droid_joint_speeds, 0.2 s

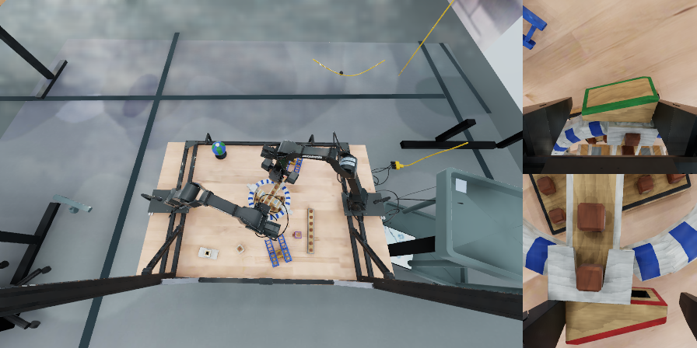R joints -20 123 102 -67 -9 -80, 123 -57 90, -14 8 -99, 50 87 0, 78. L joints -18 126 104 -66 -15 -80, -102 32 80, 24 -12 -96, 49 87 1, 78. Camera -290 22 1046, 41 1 -91, 2 -100 0

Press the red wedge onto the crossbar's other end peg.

[0.00, -0.03, -0.06, 0.06, -0.04, 0.00, 0.00, 0.01, -0.01, 0.00, 0.02, -0.03, 0.00, 0.01]
